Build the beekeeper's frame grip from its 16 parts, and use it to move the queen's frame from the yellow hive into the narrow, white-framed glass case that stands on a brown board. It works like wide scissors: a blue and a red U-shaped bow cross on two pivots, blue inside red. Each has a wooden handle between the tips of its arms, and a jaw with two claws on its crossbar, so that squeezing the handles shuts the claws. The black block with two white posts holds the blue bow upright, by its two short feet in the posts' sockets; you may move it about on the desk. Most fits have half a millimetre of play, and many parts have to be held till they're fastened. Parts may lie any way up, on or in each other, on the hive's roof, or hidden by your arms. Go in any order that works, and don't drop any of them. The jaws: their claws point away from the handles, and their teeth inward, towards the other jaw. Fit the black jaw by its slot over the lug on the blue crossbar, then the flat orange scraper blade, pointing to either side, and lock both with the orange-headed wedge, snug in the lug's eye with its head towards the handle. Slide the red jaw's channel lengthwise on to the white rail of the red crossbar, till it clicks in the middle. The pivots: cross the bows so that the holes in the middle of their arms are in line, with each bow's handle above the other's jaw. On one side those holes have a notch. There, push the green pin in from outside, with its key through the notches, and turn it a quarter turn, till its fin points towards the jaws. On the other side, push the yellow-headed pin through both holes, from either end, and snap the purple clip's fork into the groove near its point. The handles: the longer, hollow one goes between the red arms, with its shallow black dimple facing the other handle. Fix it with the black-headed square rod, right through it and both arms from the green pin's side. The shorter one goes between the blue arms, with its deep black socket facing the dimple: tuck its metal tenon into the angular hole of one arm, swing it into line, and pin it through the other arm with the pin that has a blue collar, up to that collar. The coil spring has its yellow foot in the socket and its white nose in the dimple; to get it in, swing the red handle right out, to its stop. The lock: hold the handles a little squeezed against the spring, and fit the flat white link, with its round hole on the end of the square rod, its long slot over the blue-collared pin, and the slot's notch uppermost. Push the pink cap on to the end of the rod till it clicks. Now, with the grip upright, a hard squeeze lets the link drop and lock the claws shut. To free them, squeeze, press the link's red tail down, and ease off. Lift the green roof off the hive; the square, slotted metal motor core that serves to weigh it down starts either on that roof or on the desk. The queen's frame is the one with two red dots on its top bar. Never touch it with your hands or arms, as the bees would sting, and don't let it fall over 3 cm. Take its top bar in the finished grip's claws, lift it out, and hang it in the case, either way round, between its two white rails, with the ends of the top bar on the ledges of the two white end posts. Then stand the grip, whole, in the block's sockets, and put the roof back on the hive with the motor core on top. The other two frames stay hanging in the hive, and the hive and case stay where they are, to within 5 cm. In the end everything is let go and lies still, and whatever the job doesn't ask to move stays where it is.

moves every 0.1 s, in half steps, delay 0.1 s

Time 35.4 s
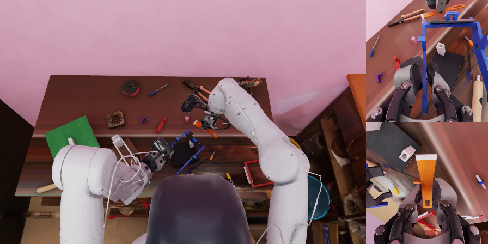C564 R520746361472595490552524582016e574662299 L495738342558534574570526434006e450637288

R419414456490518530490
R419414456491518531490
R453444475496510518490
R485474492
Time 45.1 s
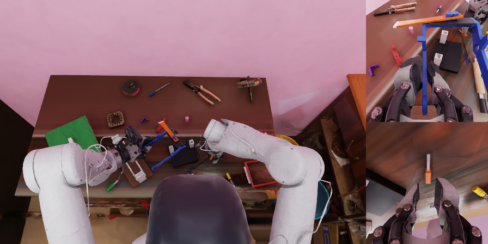C564 R536778343497600503589504455023e575656297 L475741347576533556560500420006e431643290

R500520496e475500504
R499518498e471498501
R503514501
R501514502
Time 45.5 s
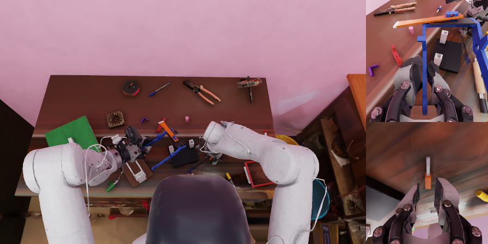C564 R536781342497600503589504454023e573657298 L475741347576533556560500420006e431643290

R501512497499502498477
R501506497499502498477
R499502498500500500488
R499502498500500500493
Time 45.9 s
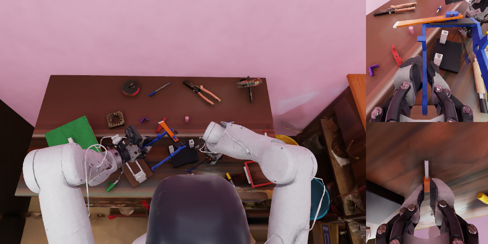C564 R536782342497600503588504453008e572658298 L475741347576533556560500420006e431643290

R499502498500500500493
R499502498500500500493
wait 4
R499476498 L524500494505486506494
R499452498 L549498491510474511494
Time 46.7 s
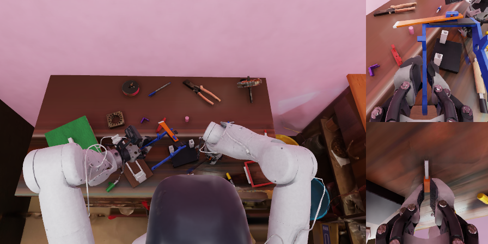C564 R536780342498600503588503453008e573655297 L477741348569533564566505425006e433642290

R512432510496502502493 L564498476507478510494
R522430516495504503493 L554500479506482508494
R530432523496506502493 L545500483505484506494e512500501
R521432528500504504493e498460479 L545500483505484506494e508504503
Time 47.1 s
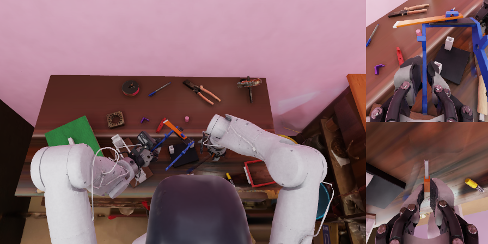C564 R539768343496600499587503451008e575650294 L485740346559533574575513435006e438641290

R512430532503502505493e494460479 L544500484505482506494
R509428536505502504493 L547504482504484507494
R496432536506500508493 L543502483505484506495
R482434534507498510493 L536502486505484506494
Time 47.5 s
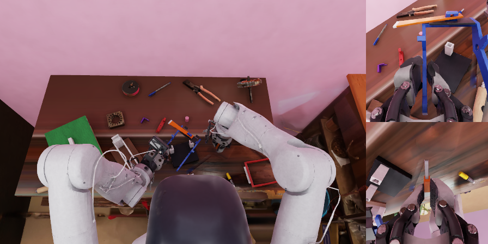C564 R540755349491600501587508451008e575644291 L492740345545532583582521448006e441642291

R473432534508496512493 L533504485505484506494
R481456523506496508493 L523502488504492503494
R471460510501496511493e484484490 L515504490
R454456499497496515493e482484491 L503504496
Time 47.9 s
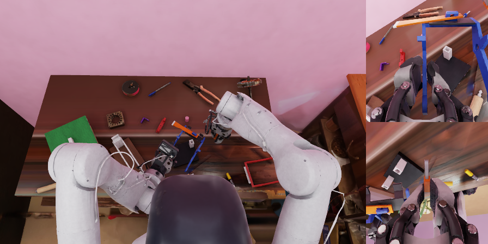C564 R535745353483599503587516453008e575641289 L496740343538531587585525454006e443645293

R449444501499494516493 L501504497
R467464501500496509493 L501504497
R461474491495496512493 L501504497
R445474476490496516493 L501504497
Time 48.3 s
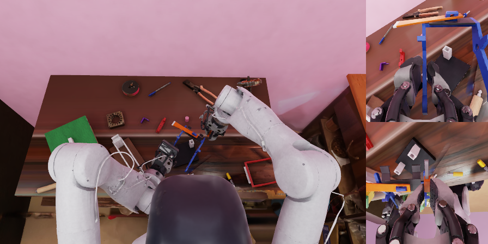C564 R525737351473596500586524455008e573639287 L496740343538531587585525454006e443645293

R439472473489496517493 L501504497
R459482481492496511493
R468494481493498508493
R468502476491498509493
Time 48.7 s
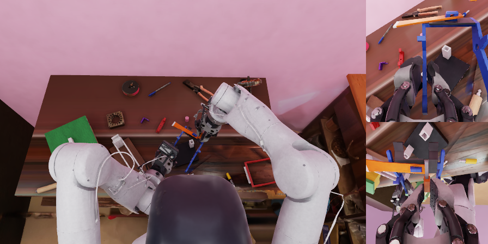C564 R516733347466594494585528455008e572639288 L496740343538531587585524454006e443646293

R468502474490498507493e483500502
R476502479492498506493e482498500 Le510494497
R483502484493498504493 Le510494497
R487502489495500503493
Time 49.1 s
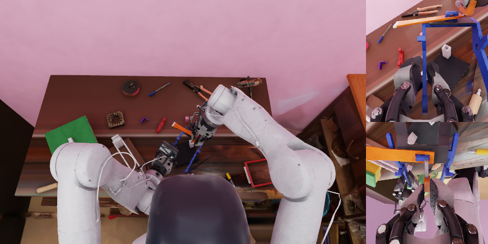C564 R512734343462592489584530455008e571639288 L496741343538531587585524454006e444645293

R487502489495500503493 L501496502
R486502487 L501496502
R485502488495498503493
R485502488495498503493
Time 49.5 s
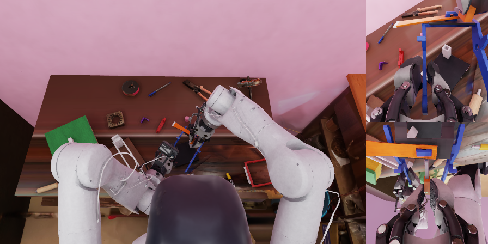C564 R509734341460591487584530454008e570639288 L496741343538531587585525454006e445645293

R489502492e486498498
R493500495e487494496
hold
hold
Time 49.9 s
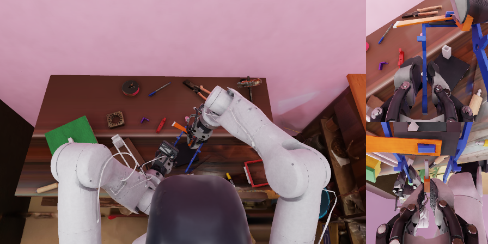C564 R508734340460590485583530454008e568639288 L496740343538531587585525454006e445645293

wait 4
R503500505501502497493
R505500509502504495493
R506500512
R506502512
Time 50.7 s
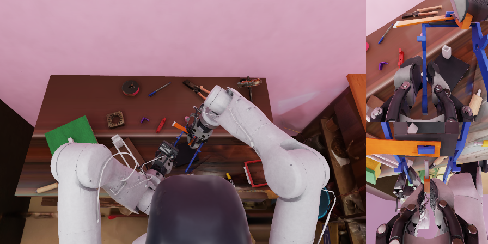C564 R509734342461591486583528453008e567639288 L496740343538531587585524454006e445645293

R504508507
R500512500
R499512498e484500499
R497510499e484500499
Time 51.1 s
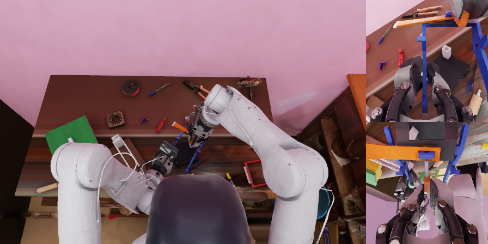C564 R509735342461591486583529452008e567640289 L496740343538531587585524454006e445645293

R504508503
R505506509
R506508512
R509510518
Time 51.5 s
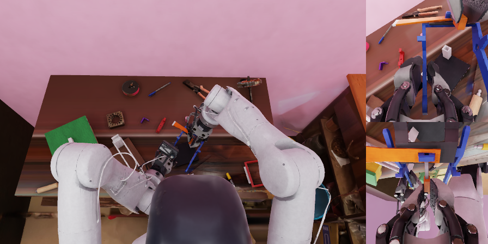C564 R509736343461591486583528452008e565640289 L496740343538531587585524454006e445645293

R509508518
R508508516
R505506511
R505506511
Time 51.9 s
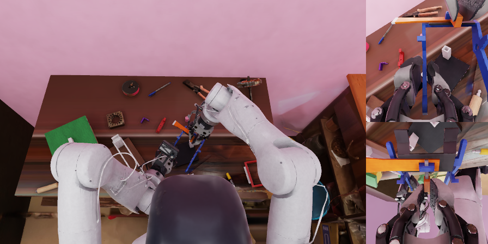C564 R510737346461591486583528452008e565643291 L496740343538531587585524454006e445645293

R507506514
R506504512
R505504509
R506504508
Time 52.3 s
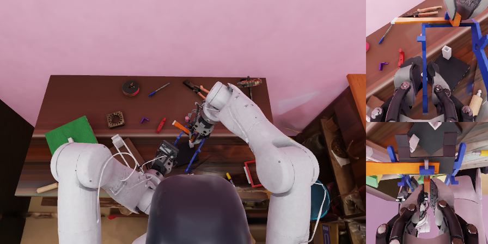C564 R510738347461591485583528452008e565644291 L496740343538531587585525454006e445645293

R505504506
R505502506
R505502506
R505502506
R505502506
R505502506
R505502506
R505502506
R505502504
R506502504
R506502504
R506502504
R506502504
R506502504
R506502504
R506502504
R504500503
R500498500500500500493
R500498500500500500514
R501500502500500500512
R500500500500500500509
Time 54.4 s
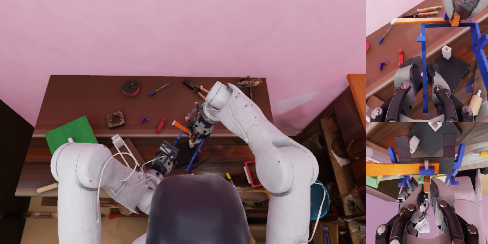C564 R511738348461591487583528453018e564644291 L496740343538531587585524454006e445645293

R497500495
R496500493
R496500493
R508472498
R519444506
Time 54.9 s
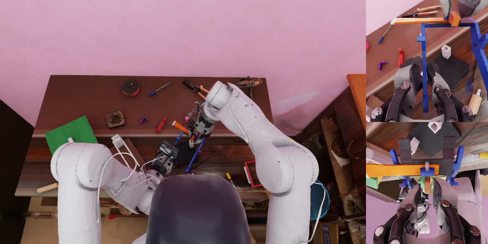C564 R512735347461591485584528453019e565643291 L496740343538531587585524454006e445645292

R521446514
R539474509 L498498501488492499494
R561496500 L498494501475484499494
R552500500 L504486500483488497494
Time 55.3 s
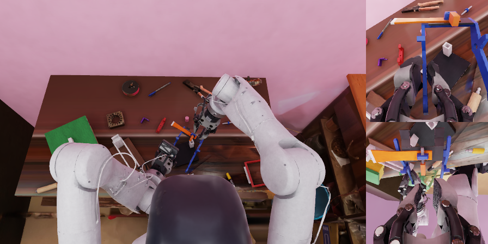C564 R520730349462591486584528453019e569641289 L496741343532540586588520457006e444642291

R551498499 L507484501484488495494
R562498498 L501494497473482496494
R554500499e544502498 L504486500482488496494
R545500500e542506499 L506482504487490497494
